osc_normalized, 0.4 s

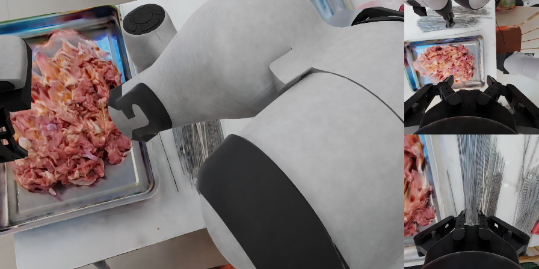R 442 -18 74, -1 -8 -100, 8 -99 8, 26. L 329 231 312, 0 -2 -100, -100 -3 0, 85. Camera 59 -33 845, 38 -5 -92, -13 -99 -1

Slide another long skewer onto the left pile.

[-0.052, -0.045, 0.249, 0.000, -0.007, 0.002, -0.95, 0.000, 0.000, 0.000, 0.000, 0.000, 0.000, -1.00]
